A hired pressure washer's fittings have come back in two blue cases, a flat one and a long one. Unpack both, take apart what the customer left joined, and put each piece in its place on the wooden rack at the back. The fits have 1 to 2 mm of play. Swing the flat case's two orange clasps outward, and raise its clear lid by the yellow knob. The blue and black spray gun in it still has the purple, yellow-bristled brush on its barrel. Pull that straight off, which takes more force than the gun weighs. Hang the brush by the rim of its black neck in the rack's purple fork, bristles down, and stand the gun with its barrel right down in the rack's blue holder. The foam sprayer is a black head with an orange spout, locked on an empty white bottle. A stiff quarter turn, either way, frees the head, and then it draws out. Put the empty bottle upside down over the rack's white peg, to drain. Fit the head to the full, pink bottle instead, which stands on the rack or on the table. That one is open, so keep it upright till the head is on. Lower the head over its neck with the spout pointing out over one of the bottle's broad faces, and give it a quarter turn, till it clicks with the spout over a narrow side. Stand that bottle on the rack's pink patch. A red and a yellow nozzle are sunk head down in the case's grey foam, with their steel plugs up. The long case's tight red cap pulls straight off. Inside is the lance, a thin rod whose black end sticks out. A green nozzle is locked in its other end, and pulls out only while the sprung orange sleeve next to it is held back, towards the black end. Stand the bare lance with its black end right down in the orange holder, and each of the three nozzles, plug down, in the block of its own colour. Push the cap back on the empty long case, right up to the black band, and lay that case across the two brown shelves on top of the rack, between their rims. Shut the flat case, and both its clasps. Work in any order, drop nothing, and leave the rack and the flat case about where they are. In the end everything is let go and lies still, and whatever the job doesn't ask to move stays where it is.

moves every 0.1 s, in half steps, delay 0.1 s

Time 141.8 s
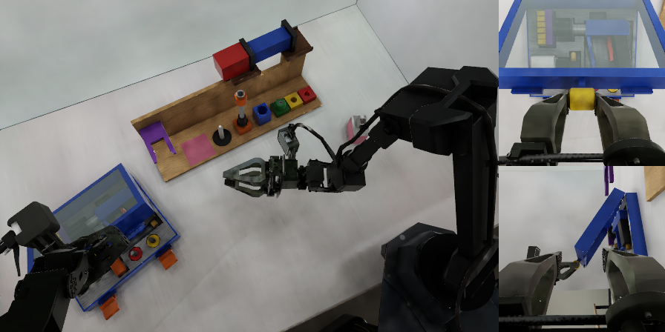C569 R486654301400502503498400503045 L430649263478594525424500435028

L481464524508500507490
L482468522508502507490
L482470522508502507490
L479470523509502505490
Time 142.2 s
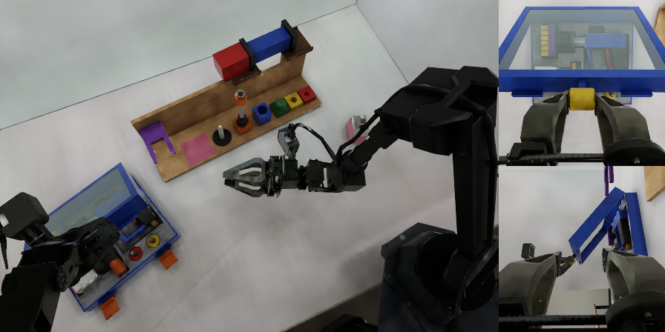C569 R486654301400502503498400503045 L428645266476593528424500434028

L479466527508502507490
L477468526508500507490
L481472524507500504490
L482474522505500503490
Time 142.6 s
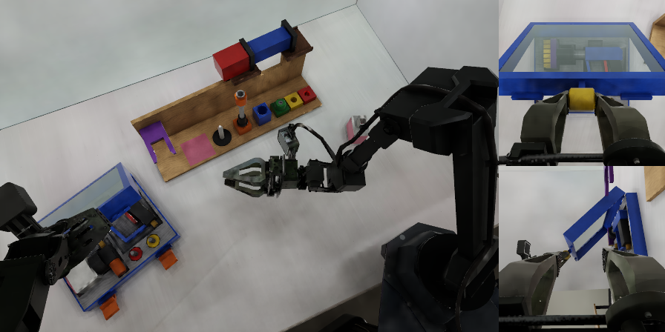C569 R486654301400502503498400503045 L424641270473591531424500435028

L480474525506500506490
L478474529506500506490
L476474528506500506490
L481476524507502504490
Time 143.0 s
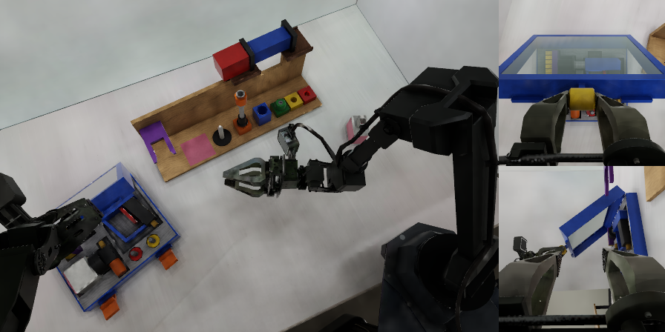C569 R486654301400502503498400503045 L421638274471590533424500435028

L481478524507502504490
L479478527506500506490
L475478530508500507490
L477478531506500506490
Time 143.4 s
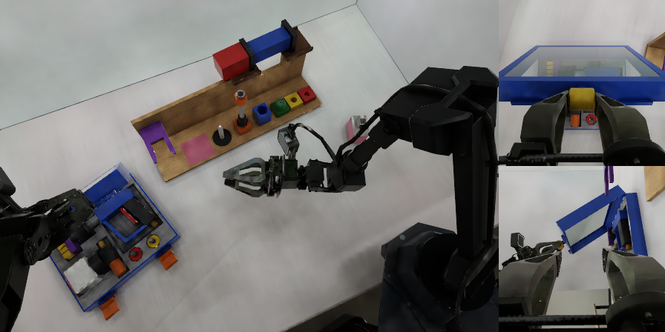C569 R486654301400502503498400503045 L418635277469588535424500435028

L479480527506500506490
L479482527507500504490
L479484527507502504490
L476482528506502506490
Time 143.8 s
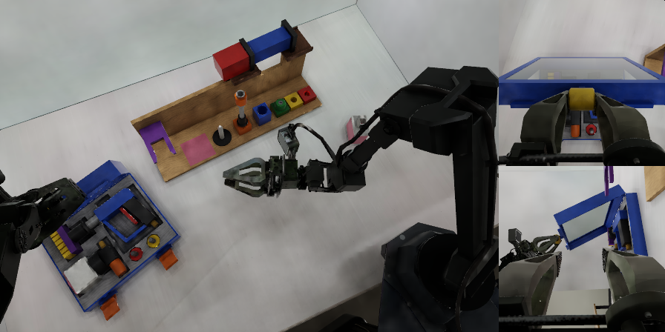C569 R486654301400502503498400503045 L415633281467587538424500434028

L475484530506502506490
L479486527506500506490
L479486527506500506490
L479488527506502506490
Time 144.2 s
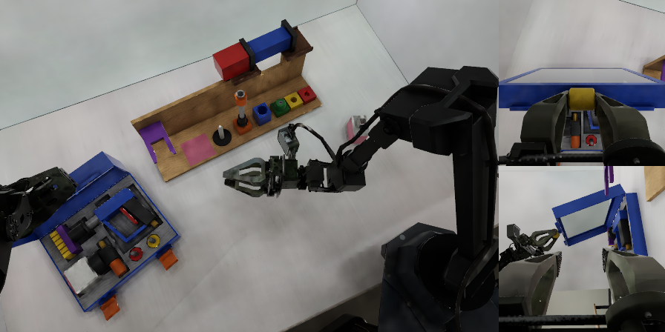C569 R486654301400502503498400503045 L411631286465585540424500435028

L478488529506502506490
L477488531507502504490
L479488527506502506490
L480490525506500506490
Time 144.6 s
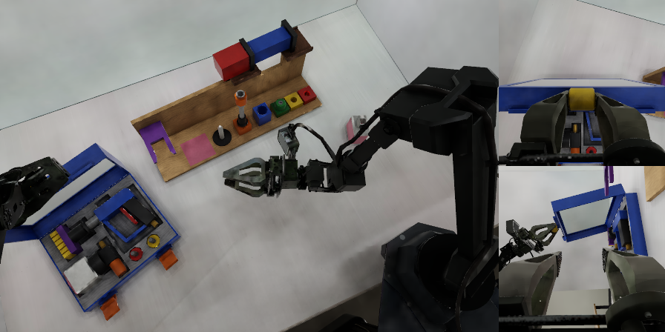C569 R486654301400502503498400503045 L408630290463583542424500435028

L479490527506500506490
L477490531506502506490
L477492531506502506490
L481492524505500503490
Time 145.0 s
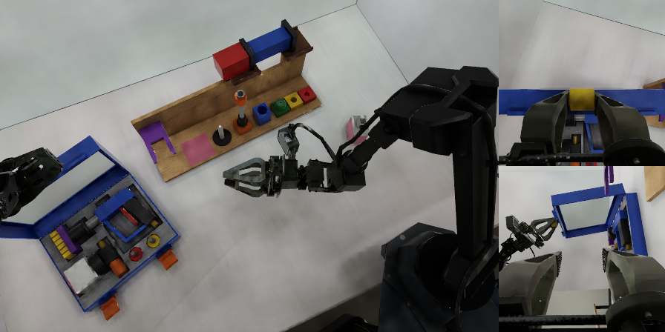C569 R486654301400502503498400503045 L404630294461581545424500435028

L481494524505500503490
L481494524505500503490
L480494525504500505490
L484496523504500505490
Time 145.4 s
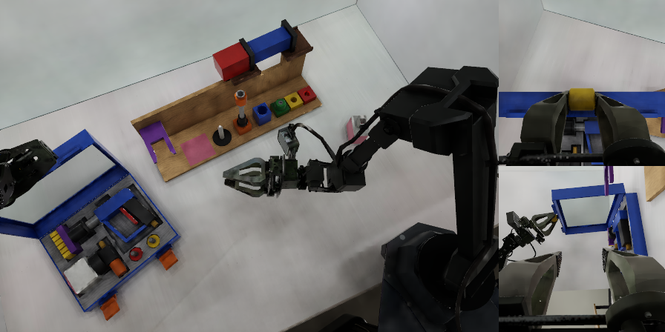C569 R486654301400502503498400503045 L400630299460579546424500435028

L490494517
L489496514503502502490
L489498514503502502490
L490496517505502503490
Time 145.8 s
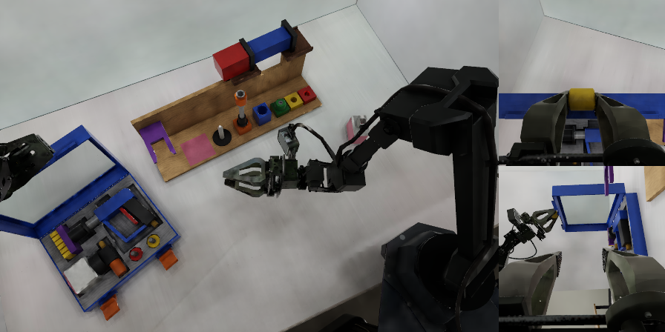C569 R486654301400502503498400503045 L398630301459578547424500434028

L489496514
L491496515
L494496510502500504490
L495496509
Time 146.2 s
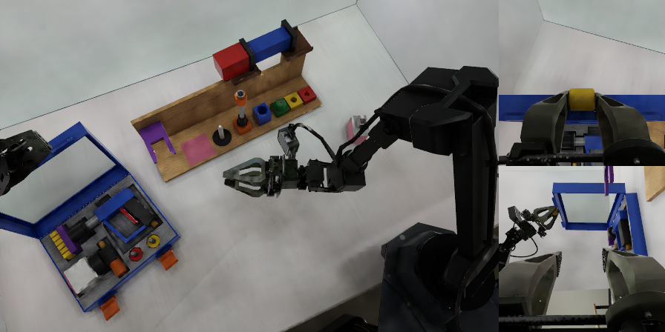C569 R486654301400502503498400503045 L396631303458577549424500435028

L495496509
L494496510
L494496510503502502490
L494496510
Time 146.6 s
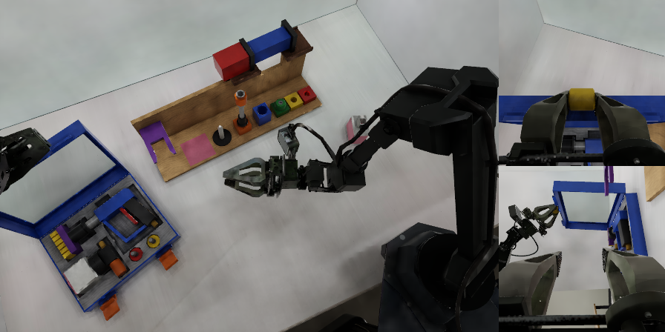C569 R486654301400502503498400503045 L395631304457576549424500435028

L494498510
L494496510502500504490
L494496510
L494496510
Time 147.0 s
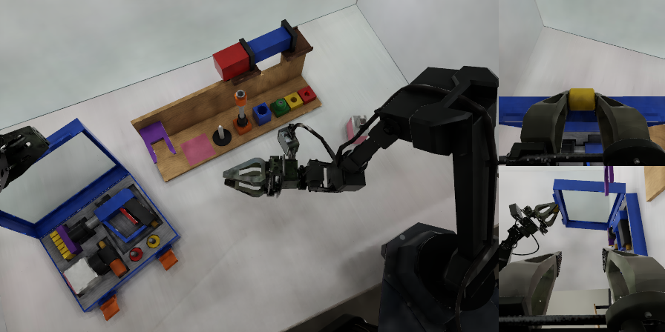C569 R486654301400502503498400503045 L394631306457575550424500435028

L494496510
L495498509503500502490
L497496505
L500496504
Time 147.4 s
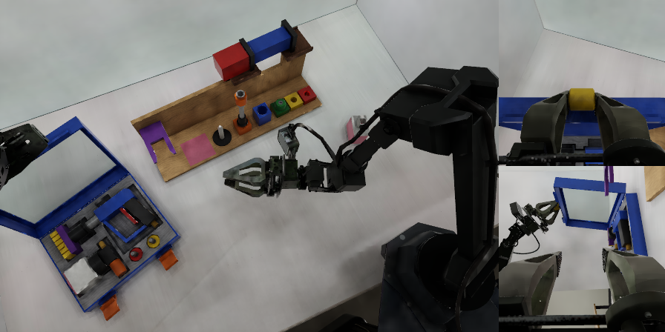C569 R486654301400502503498400503045 L393632307456574551424500435028

L501494503
L502494501
L502494501
L502492501
L502492501
L502496501
L502494501
L502496501
L502494501
L502494501
L502494501
L502496501
L502496501
hold
L502496501
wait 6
L500498500500500500519
L500498500500500500519
L500500500500502500516
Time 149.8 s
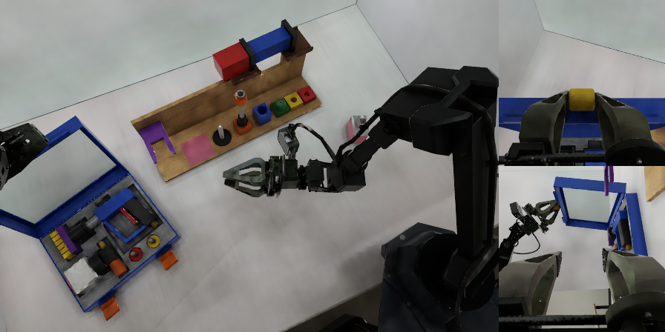C569 R486654301400502503498400503045 L393631308456573552424500434037

L500508500
L500506500
L501508498
L500506500
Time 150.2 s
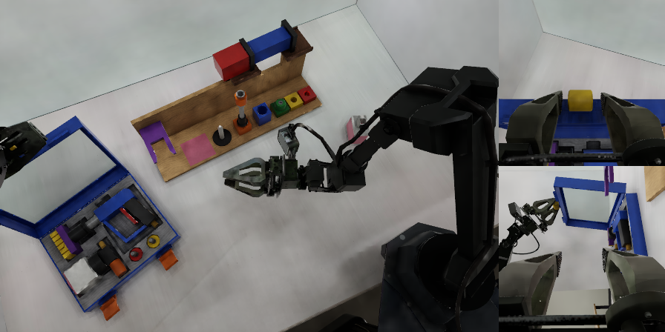C569 R486654301400502503498400503045 L393630308456573552424501435046

L504498493
L511490486
L512486484
L515480483
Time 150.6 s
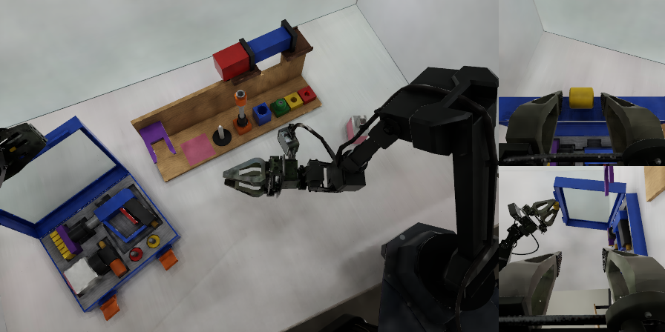C569 R486654301400502503498400503045 L393629307456573552424501435046

L516478481
L516482484
L512490491
L509498496
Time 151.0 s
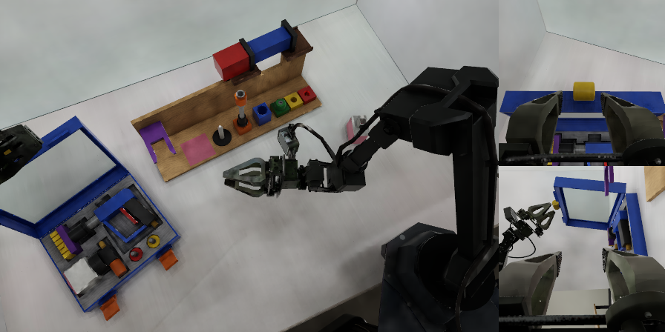C569 R486654301400502503498400503045 L395626304456573552425501434046

L517506491495502497500
L525510485493504496500
L532512482491506495500
L528510484493506496500
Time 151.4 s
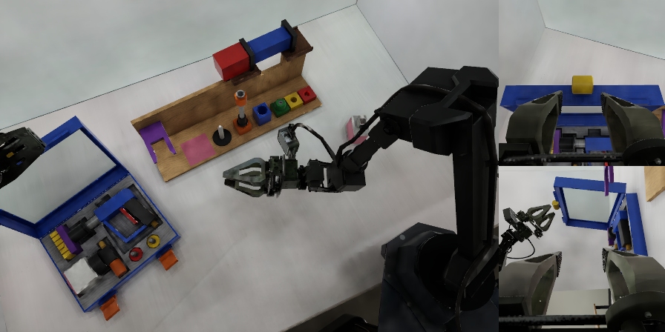C569 R486654301400502503498400503045 L397626302457575551424500435046

L528512484493506496500
L528516484493506496500
L531520483491506495500
L533522485491506495500
